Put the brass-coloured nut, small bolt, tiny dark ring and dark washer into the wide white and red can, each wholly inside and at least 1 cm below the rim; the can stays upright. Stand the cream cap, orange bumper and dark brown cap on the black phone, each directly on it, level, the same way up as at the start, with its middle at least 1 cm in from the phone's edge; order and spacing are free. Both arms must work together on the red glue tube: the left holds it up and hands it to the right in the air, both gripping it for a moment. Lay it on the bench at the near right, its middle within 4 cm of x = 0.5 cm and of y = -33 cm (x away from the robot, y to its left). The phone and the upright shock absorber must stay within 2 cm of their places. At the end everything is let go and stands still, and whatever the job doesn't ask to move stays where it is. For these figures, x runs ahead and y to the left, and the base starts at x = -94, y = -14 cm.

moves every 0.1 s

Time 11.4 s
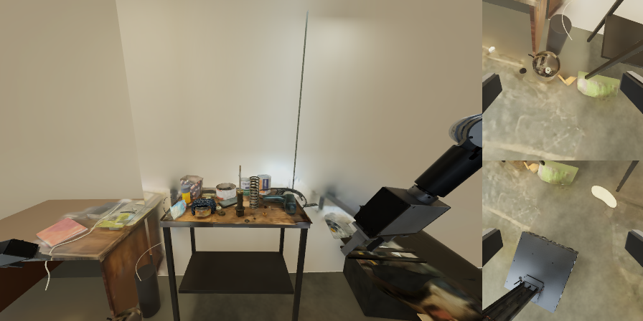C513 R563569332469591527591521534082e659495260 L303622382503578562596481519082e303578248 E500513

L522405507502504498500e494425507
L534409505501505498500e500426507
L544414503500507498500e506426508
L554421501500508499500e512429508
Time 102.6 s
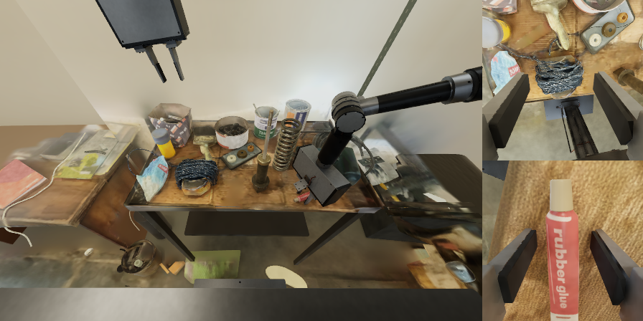C548 R553622320497600499465500594036e633506307 L455546366514599500599486495043e385496305 E500548

hold
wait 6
R500491500
R500482500
R500470501
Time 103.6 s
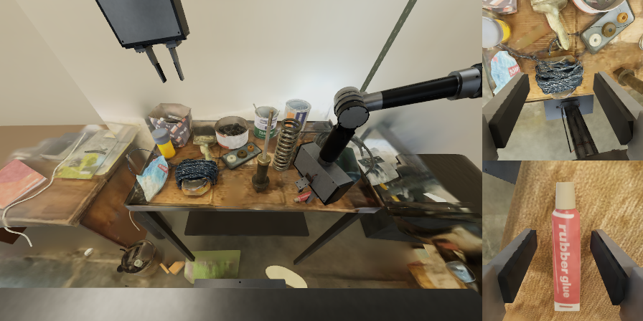C548 R553617319497600498465501594036e633504305 L455546366514599500599486495043e385496305 E500548

R500461501
R500461502
R500462502
R500471502
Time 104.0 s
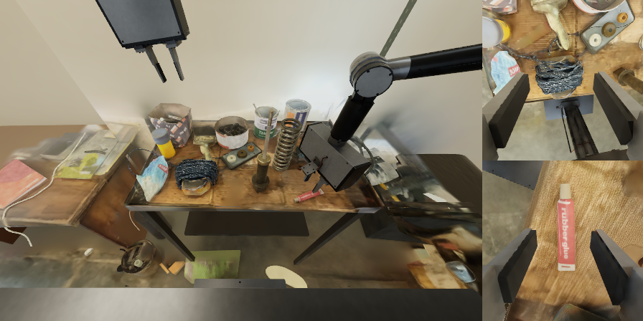C548 R553602320497600499465500594036e636498300 L455546366514599500599486495043e385496305 E500548

R500479501
R500489500
R499497501
hold
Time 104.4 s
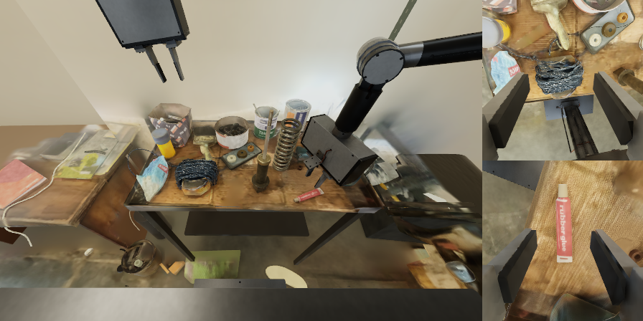C548 R553598320497600499465500594036e637496298 L455546366514599500599486495043e385496305 E500548

hold
hold
hold
hold
